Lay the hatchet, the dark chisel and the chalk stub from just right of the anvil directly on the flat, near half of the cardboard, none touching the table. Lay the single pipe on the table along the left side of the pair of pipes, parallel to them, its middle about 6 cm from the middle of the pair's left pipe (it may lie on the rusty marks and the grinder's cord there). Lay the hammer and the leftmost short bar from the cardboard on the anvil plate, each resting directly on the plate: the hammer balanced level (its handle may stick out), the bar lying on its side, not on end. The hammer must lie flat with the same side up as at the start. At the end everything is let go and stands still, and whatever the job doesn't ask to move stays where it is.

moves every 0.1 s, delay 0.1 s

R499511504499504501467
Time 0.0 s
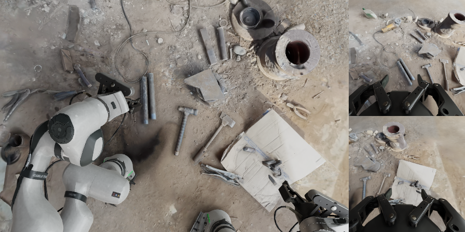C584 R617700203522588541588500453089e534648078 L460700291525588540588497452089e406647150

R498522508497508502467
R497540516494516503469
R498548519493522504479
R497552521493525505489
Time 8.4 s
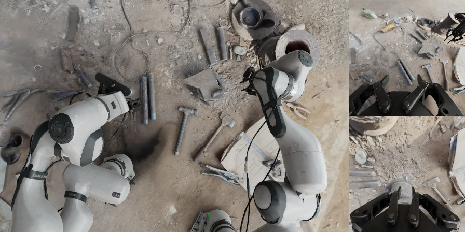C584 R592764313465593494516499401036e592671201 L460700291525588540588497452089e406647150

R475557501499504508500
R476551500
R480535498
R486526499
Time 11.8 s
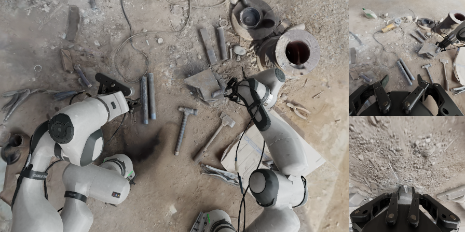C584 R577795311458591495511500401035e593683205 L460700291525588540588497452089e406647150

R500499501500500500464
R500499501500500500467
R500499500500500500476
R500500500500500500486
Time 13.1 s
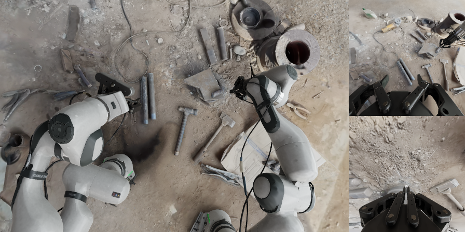C584 R585780309458591496511500401008e595676202 L460700291525588540588497452089e406647150

R505493494
R501498498
hold
hold
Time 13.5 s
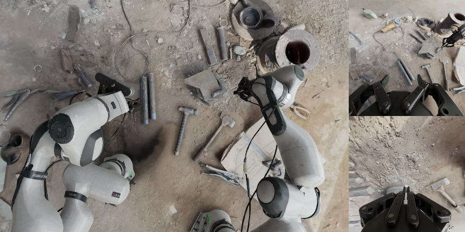C584 R586778308458591495511500401008e596673200 L460700291525588540588497452089e406647150

hold
hold
R503497489500499500492
R505493478500497500492
R510487460500495500492
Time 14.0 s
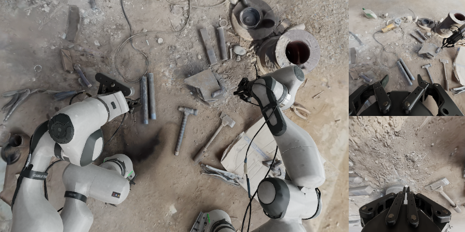C584 R588777304458591494513500401008e597668197 L460700291525588540588497452089e406647150

R511484450500494501492
R512486442500493501492
R512488440500492500492
R512490440500491500492
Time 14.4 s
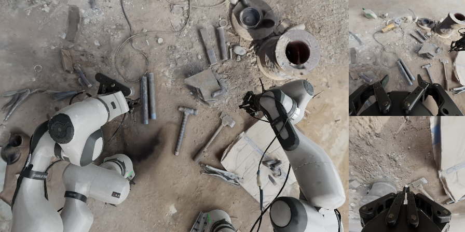C584 R594771278459590488526499404008e598652184 L460700291525588540588497452089e406647150

R512491440500491500492
R513494440501492500492
R513497439501491500492
R512503440501491500492
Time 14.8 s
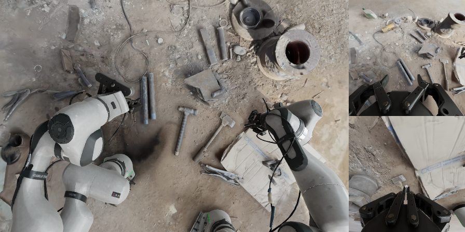C584 R599769253461590483540500408008e595640172 L460700291525588540588497452089e406647150

R512507441500492500492
R512520448500494500492
R511530454500494499492
R507534472500496499492
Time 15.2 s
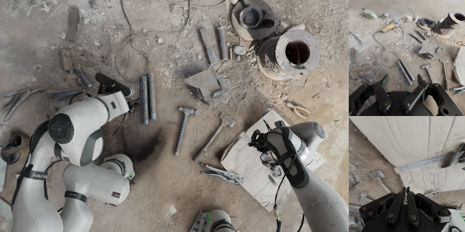C584 R604776234462590479548500412008e594636166 L460700291525588540588497452089e406647150

R504531485
R503520496
R502514497
R501506499500500500514
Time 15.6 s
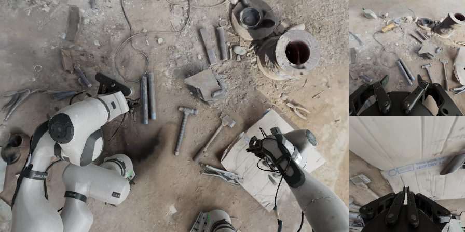C584 R604786229462590479549500413008e598638167 L460700291525588540588497452089e406647150

R501502499500500500514
R501501499500500500514
R501500500500500500506
hold
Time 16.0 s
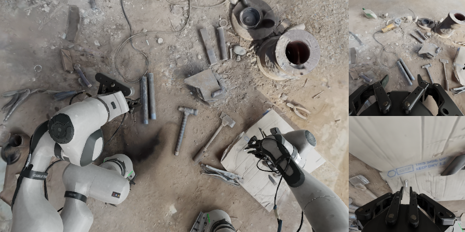C584 R604786229462590479549500413022e598638167 L460700291525588540588497452089e406647150

hold
R504490502
R508480505
R502464509501497497500
R494457511503495495500
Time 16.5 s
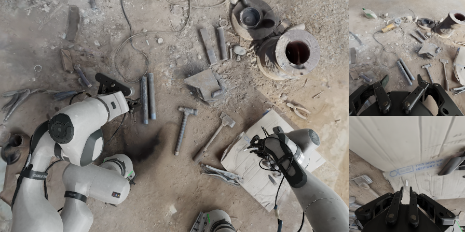C584 R607779232464591479550500413023e593636165 L460700291525588540588497452089e406647150

R467468511505492492500
R449484509506490491500
R440502507508489489526
R443505505509489489526
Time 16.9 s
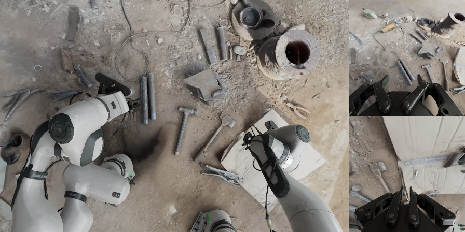C584 R588770237479596484563500422025e579628160 L460700291525588540588497452089e406647150

R447507503509489490523
R446507505509489490514
R450507505508491491500
R454506504507492493500
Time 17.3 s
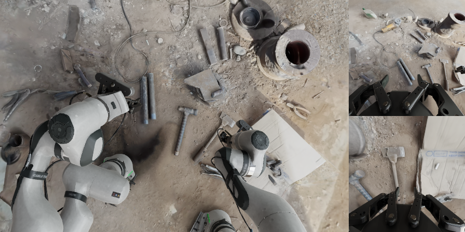C584 R565773239495600494575500434049e568626158 L460700291525588540588497452089e406647150

R469505503505495495500
R478504502504497497500
R492502501
R497501500
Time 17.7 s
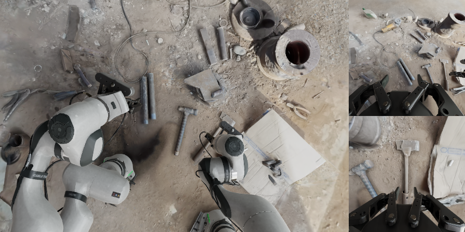C584 R554775240499600500579501438049e565626158 L460700291525588540588497452089e406647150

hold
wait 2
R501513501
R500526501
R499540502
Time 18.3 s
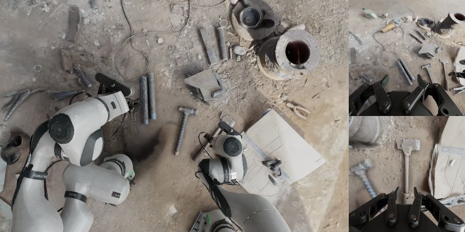C584 R554779240500600499579500438049e567628163 L460700291525588540588497452089e406647150

R500542503
R500531503500500499460
R500520503500500499460
R500506502501500499460
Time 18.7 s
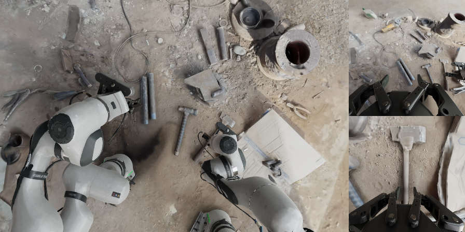C584 R554793241500600499579500438031e574634175 L460700291525588540588497452089e406647150

R500502501501500500464
R500500500500500500474
R501500499499500500482
R501500499499500500482
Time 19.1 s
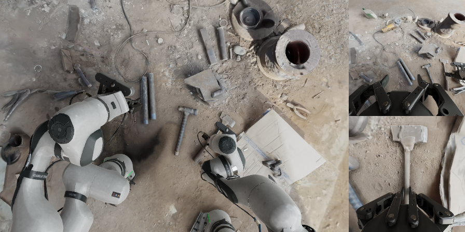C584 R554793241499600500579500438018e574635176 L460700291525588540588497452089e406647150

R501500499500500500482
hold
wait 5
R501490499
R501481499
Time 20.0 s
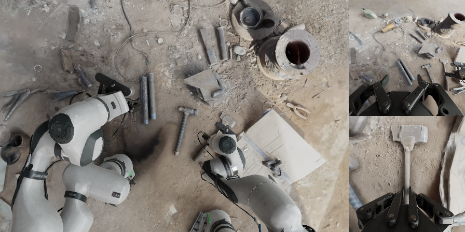C584 R555792240499600499579500438018e572632172 L460700291525588540588497452089e406647150

R502463500
R502452500
R504459496
R505471495
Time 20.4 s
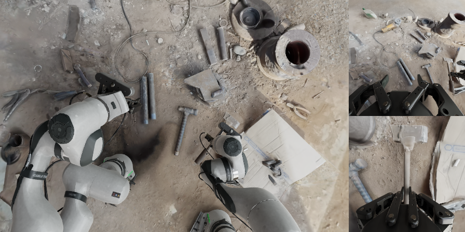C584 R557778238500600499579499438018e568627163 L460700291525588540588497452089e406647150

R501487500
R499494503
R496497505
R497497505
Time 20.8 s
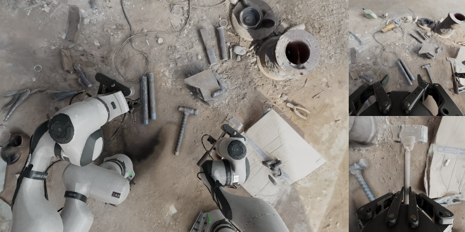C584 R558776237500600499579500438018e564625157 L460700291525588540588497452089e406647150

R497497506
R497497506
R498498504
R499499501
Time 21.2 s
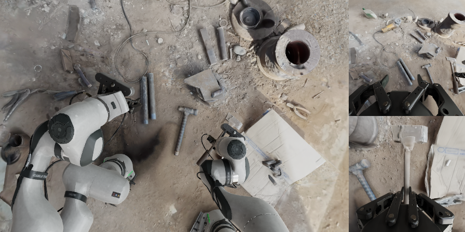C584 R557775238500600500579500438018e564625156 L460700291525588540588497452089e406647150

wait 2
R508497494500506500490
R516494486500512500490
R528491476500520499490
R531491471500525499490
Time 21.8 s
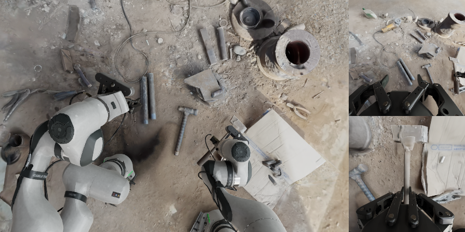C584 R565773232499600500562500422018e560623150 L460700291525588540588497452089e406647150

R533492470499528500490
R532493471499529500490
R531495473500529500490
R529496474500529499490
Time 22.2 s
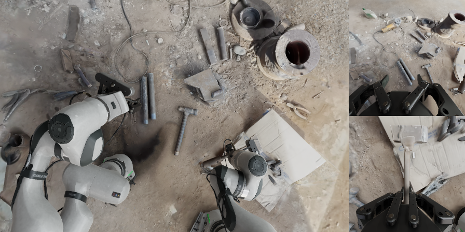C584 R577770222499600500527500404018e555622141 L460700291525588540588497452089e406647150

R529498473500529499490
R529498474500529500490
R530500474500529500490
R530501473499529500490
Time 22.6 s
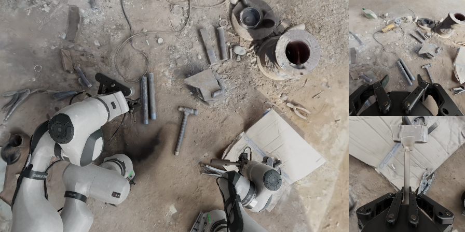C584 R589770211499600500483500402018e551622136 L460700291525588540588497452089e406647150

R531505473499529499490
R532509472500529499490
R530520473500528499490
R529530475500528500490
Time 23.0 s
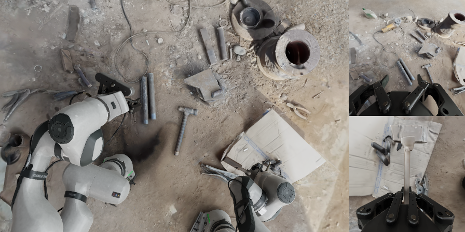C584 R602774199500600500442500419018e555622139 L460700291525588540588497452089e406647150

R520535485500516500490
R513534492500505500490
R505523497
R503516497
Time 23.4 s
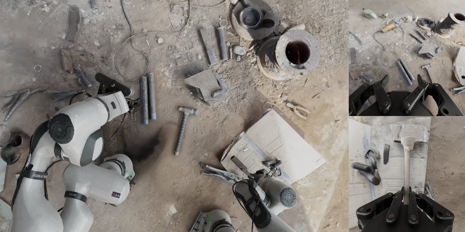C584 R608788194499600500430499429018e571623148 L460700291525588540588497452089e406647150

R503506499500500499514
R500503499500500499514
R500501499500500500514
R498502497499500501507
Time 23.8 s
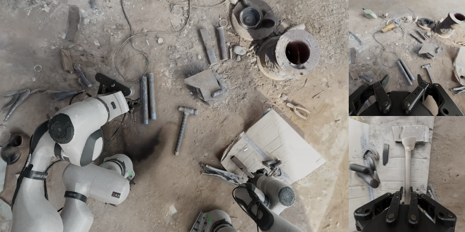C584 R609788194500600500430500429032e575624149 L460700291525588540588497452089e406647150

R497502497
R498502498
R498502499
R499501499
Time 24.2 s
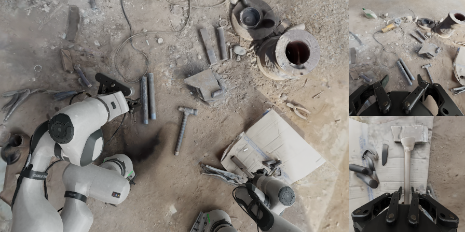C584 R608789194499600499430499429032e576624149 L460700291525588540588497452089e406647150

hold
hold
hold
R500488500 L489506499499498501471
R500476500 L478512498497497502471
